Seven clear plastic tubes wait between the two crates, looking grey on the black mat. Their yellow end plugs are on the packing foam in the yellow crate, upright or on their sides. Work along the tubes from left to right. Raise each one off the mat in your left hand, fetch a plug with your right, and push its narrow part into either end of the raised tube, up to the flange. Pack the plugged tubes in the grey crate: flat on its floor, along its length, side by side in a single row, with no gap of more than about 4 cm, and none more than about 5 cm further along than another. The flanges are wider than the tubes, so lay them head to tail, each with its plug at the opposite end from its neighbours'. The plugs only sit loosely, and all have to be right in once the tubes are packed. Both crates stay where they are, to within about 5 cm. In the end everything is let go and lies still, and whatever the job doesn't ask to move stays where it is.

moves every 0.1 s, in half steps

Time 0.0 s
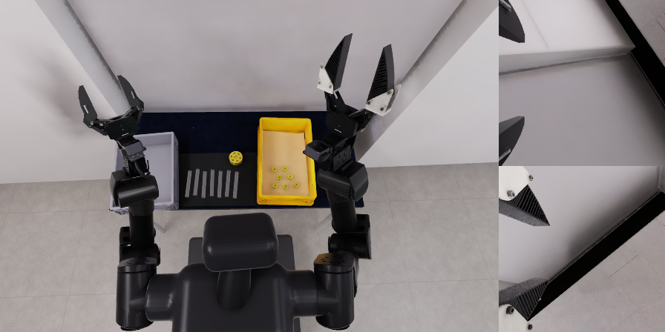C567 R559596361497408539567469432082e583733279 L407636372479423561582520553083e414746272

R503510510496500502460 L500510504498500500460
R504520522492500501460 L499518510494500497460
R510540543486498503461 L496534518490500497460
R515554558479498506476 L496546524486500495464e475498482
R521576582471500508490 L495564532480500494480e472500477
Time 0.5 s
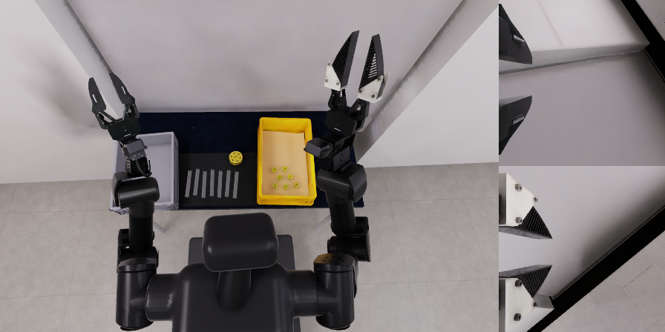C567 R562604371499413550568463437041e582735277 L405644376476429567583522552035e412747269

R520588592469498509500 L499572536478502496489
R523602600465498509500 L496590542475502492500
R523608600463498511500 L494604546471500489500
R522614594463498511500 L496610546469502489500e494506477
R519618588463496511500 L496610542471502489500e488502479
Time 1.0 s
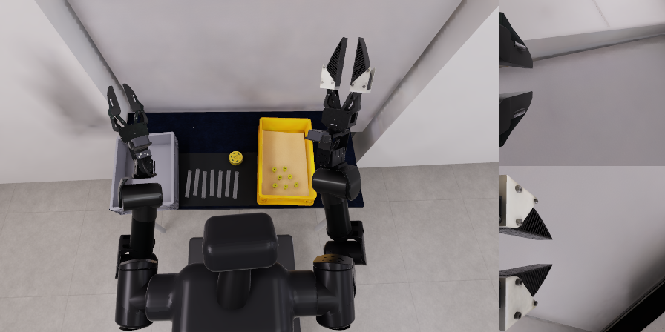C567 R567630395505433574573451451040e579738274 L404668387473450582585526545028e412749264

R517626582463498509500 L497610536471500491500
R516628576463498509500 L499616534469502491500
R512634569463498511500 L502616528471502491500
R513634561465498511500e505502490 L500618524471500491500
R507638555465498509500e509500489 L504620520471500489500e497502486
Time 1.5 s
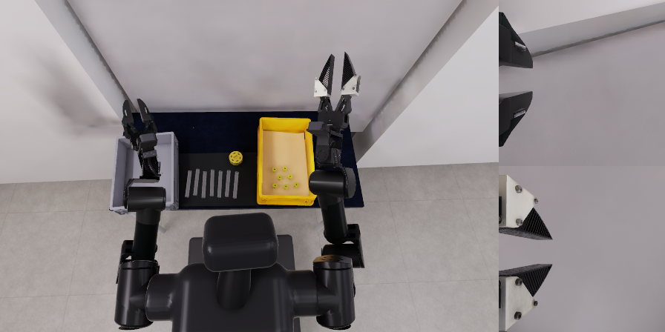C567 R571663413508461592578445470040e578740271 L404698395470475592588530537028e413750260

R510638549463498507500 L505618516471502489500e493500487
R505642541463498509500 L505616512471502491500
R505644533465498509500 L505618508471500491500
R498648526465496509500 L510620503471500491500
R500650520463498511500 L510620499471502489500
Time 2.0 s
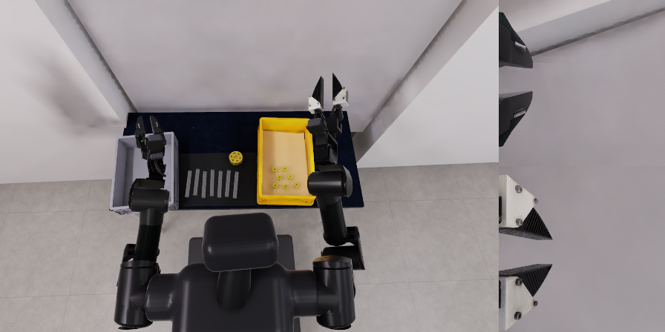C567 R573699422508493599583445489040e578740270 L405728397470502595591531528028e414751257

R497648512463498511500 L513618493471502489500e495500490
R494644505465498509500e506498499 L511618491471500491500e493498493
R492646495465498509500e508498497 L511616485470500493500
R495648490463498509500 L514618481471502491500
R494646479463498509500 L516616477471502489500
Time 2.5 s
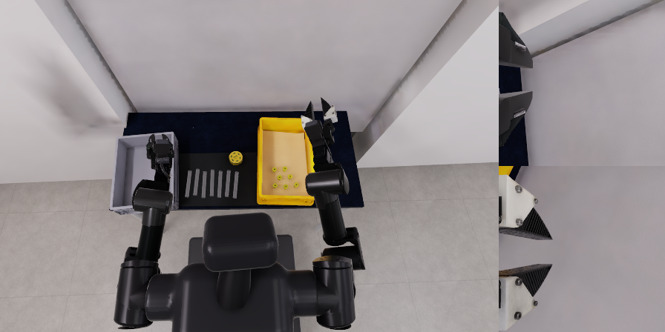C567 R571737422506526596588452508040e578740269 L409758394472529591594530519028e415752255

R488644473463498509500 L516616473471500489500
R485640465463498509500 L519612469471500489500
R483640460463498511500 L521614466471500491500e496498500
R482632452463498511500 L522610460471502491500e492498499
R481630446463498509500 L518608455469502491500
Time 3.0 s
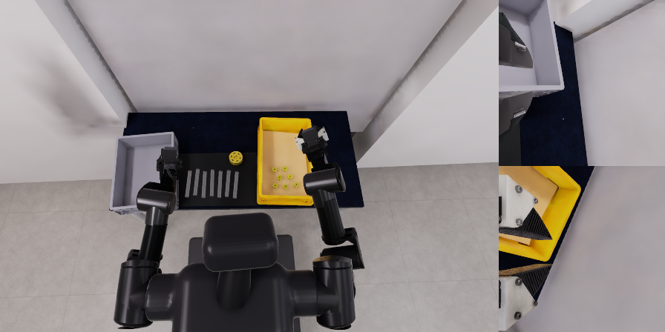C567 R568773411500557582591466524040e577741270 L414786385476555580596525511028e417752254

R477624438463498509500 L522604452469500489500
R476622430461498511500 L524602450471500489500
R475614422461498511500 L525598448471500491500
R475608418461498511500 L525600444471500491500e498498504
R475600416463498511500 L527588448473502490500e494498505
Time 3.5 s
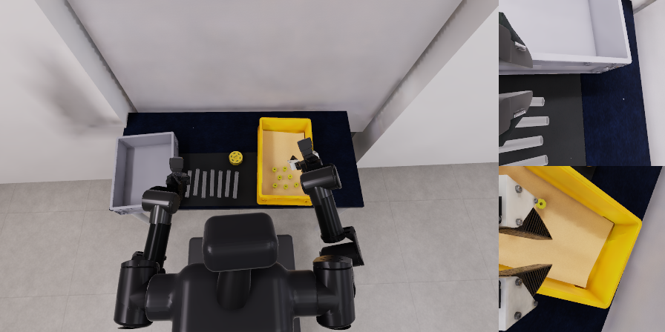C567 R561804390492582557593485534040e577740271 L421813371483576563598518505028e419753254

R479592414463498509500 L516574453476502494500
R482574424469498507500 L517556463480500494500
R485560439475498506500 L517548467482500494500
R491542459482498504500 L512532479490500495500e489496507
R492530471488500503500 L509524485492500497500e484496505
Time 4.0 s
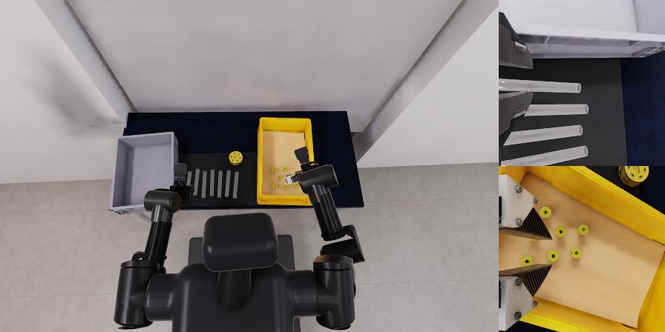C567 R557820374486592537593499538040e577739273 L425825363487585551599514502028e419753255

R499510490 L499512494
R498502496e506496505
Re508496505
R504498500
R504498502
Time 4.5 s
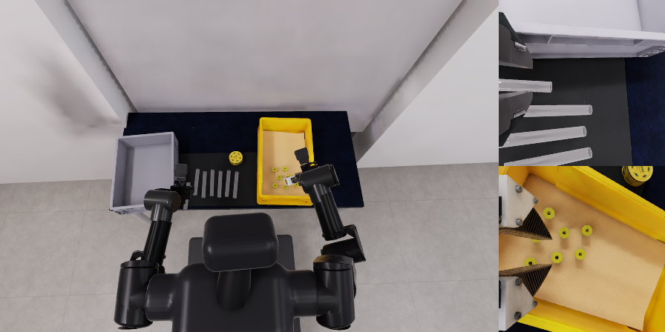C567 R557822372486593535593500537040e578739273 L425826362487586550599514502028e418752256

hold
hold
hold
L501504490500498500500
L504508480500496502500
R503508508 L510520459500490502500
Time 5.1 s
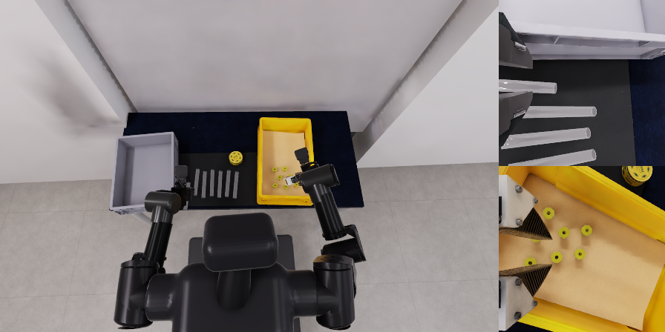C567 R557822373486593535593500537040e578739273 L424827360485586549599515503028e419753255

R505518514 L513528447502486502500
R506536521 L510540451500488502500e507506460
R504548526 L505542466500490502500e496500478
R500552522 L493544489500494504500
R494548522 L496546504
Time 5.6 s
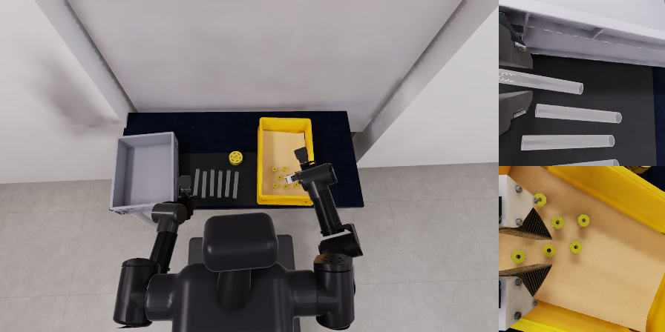C567 R558832378486592535593500537040e576738277 L425837352478585548598518513028e421754248

R493540515 L493536513
R491532513 L494528518e484494527
R493522509 L495520512e480494520
R494514505 L493512507
R496510500e503494506 L500508502
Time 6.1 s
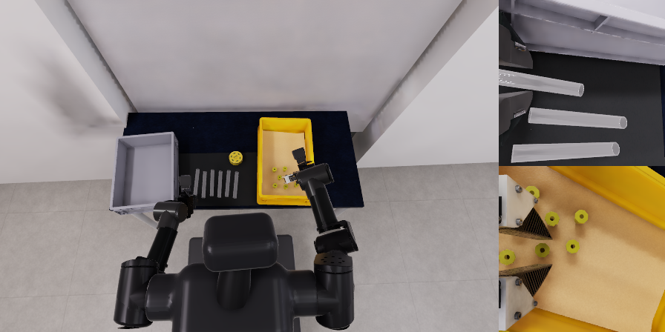C567 R557838381486593535593500537040e572737280 L424843355478585548598518513028e419753252

R497510494e508496501 L502506498
R505506494
R506502497 Le490498503
Le490498503
hold
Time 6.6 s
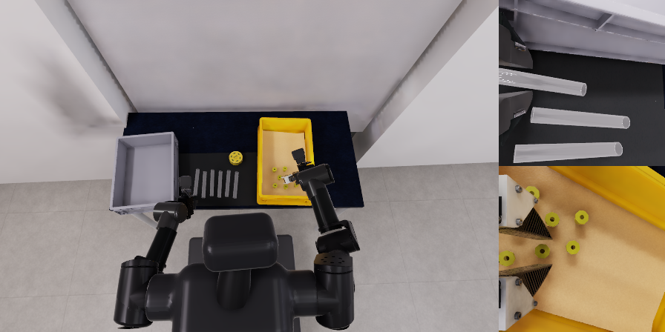C567 R557839381486592535593500537040e574737280 L424844354478585548598518513028e418753253

R500504496
R500504496
hold
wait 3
R500500500498498500488 L500500500500500500495
R500500500498498500488 L500500500500500500495
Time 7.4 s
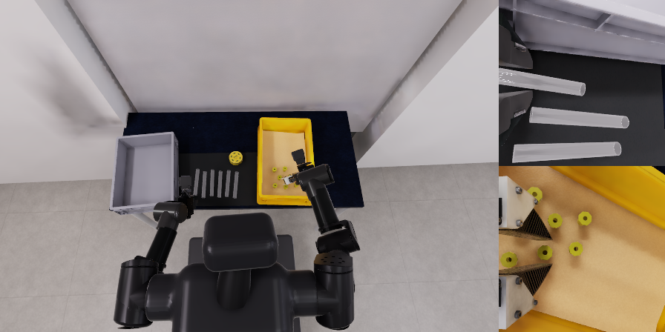C567 R557840379485593534593501538035e574737280 L424843354478585548598518513026e418753253

R501496506500500500490
R500496504502500500495
hold
hold
hold
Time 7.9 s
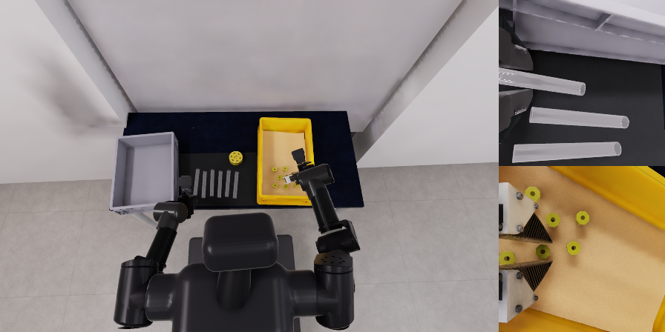C567 R557839380485593535593500538028e574737280 L424843354478585548598518513024e418753253

hold
R500500500500500500481 L500500500500500500484
R500500500500500500481 L500500500500500500484
R500500500500500500485 L500500500500500500487
R500500500500500500488 L500500500500500500488
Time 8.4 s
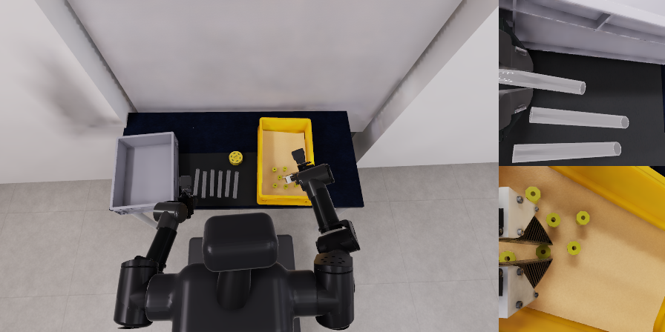C567 R557839380485593535593500538022e574737280 L424843354478585548598518513021e418753253

R500500500500500500488 L500500500500500500488
R500500500500500500488
R500492498 L500492498
R500484496 L500484498
R499468494 L505472494500504498490
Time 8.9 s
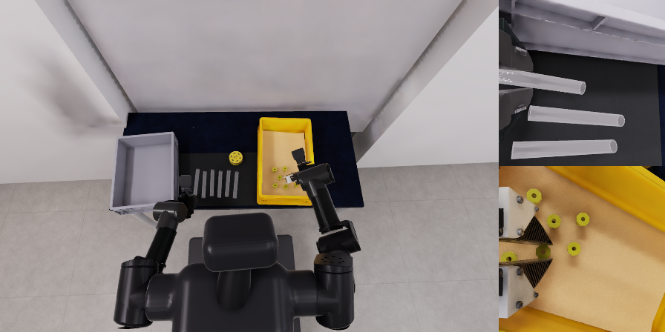C567 R557837379485593535592500538022e575737280 L425841354479585548598517512021e417753252

R495458492500502502490 L509464491502506498490
R479444492499502506490 L517454493506512497490
R465436487499504510490 L527452492509518493490e454488470
R443430487499504516490 L535454493513526491490e443482467
R427430486498504518490 L543460494517532491490
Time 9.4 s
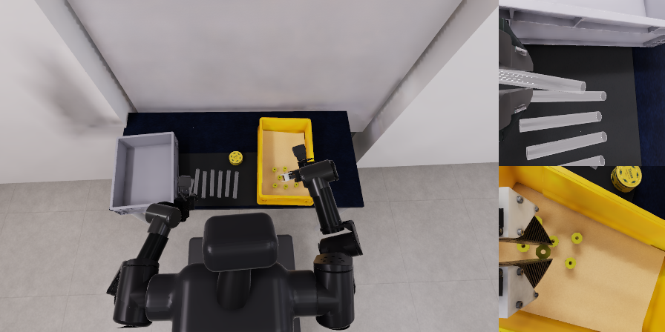C567 R549822376479592533593509535022e575737278 L431829354492581558599511498021e408750246

R413432484498506522490 L547464490517534489490
R407434486498506524490 L547464490517534489490
R403446488498508528490 L543468492517534491490
R416452491498510528490 L545474492517534489490
R424466493495512530490 L539484491517534489490
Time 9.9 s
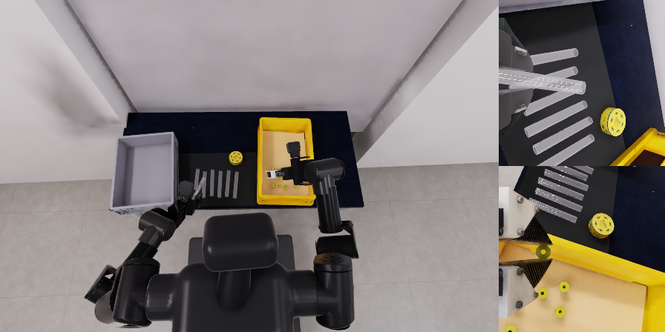C567 R526807373461585534591531528022e572739277 L443820354520569569595504468021e395743240

R413482486493510536490 L535490491517534489490
R403488484493510538490e474518480 L529498488517534491490
R399486483493512540490e474518474 L527500490517534491490
R405484480493512538490 L527502490515534491490
R405480480493512538490 L525498494515532491490
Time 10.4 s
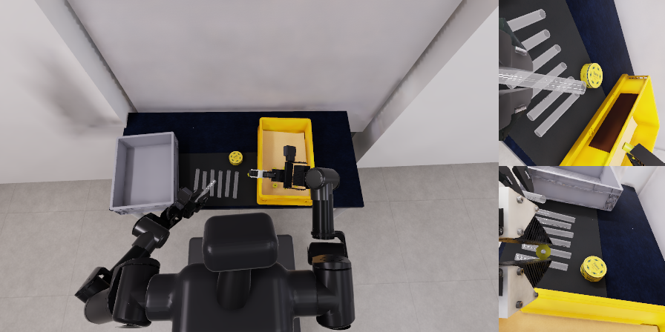C567 R503802370438570535578560517022e565743272 L453817352549554568580503440021e390740240

R400474477493510536490 L524496496517532489490
R400472475493510534490e469518463 L524498496517532489490
R410480476496508528490e483514462 L518502498513526493490
R432504472494506520490 L516500499512522495490
R452514476495504512490 L512500501508516495490
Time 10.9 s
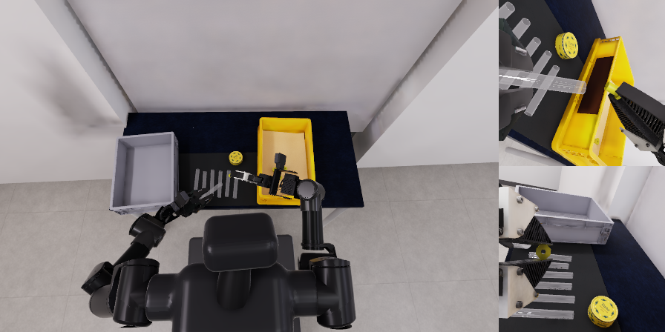C567 R484797366426556538563577510022e558747265 L459815351569541560563506423021e392741245

R458514480497500506490 L508502501504510496490
R473514488e523500492
R483510490e535498495
R507516493
R508512497
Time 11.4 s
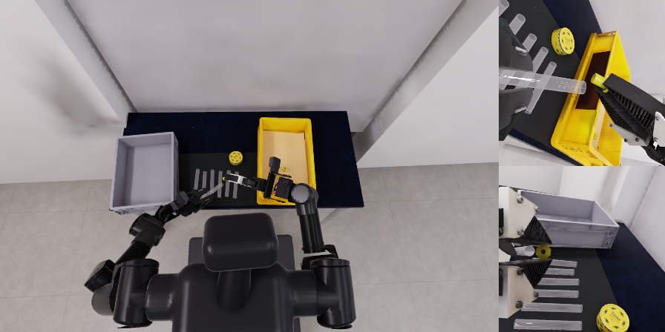C567 R477799364425554537561579509022e561747263 L460815351572539558560507420021e393742247

hold
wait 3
R499502490
R496502482502502500490
R492504479
R490508477e530500478
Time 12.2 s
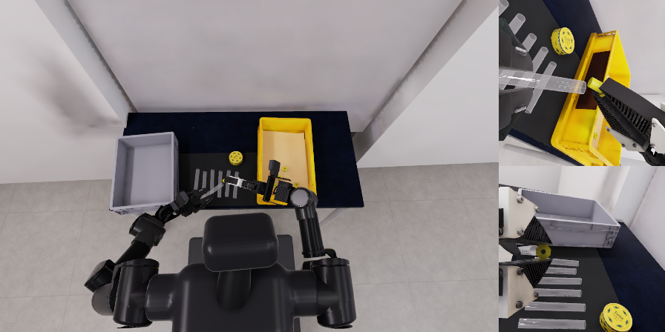C567 R476799361425553539561579509022e561748259 L460815351572539558560507420021e393742247

R489508483e537496489
R501516488
R501512492
R495506494
R497504492e530494497
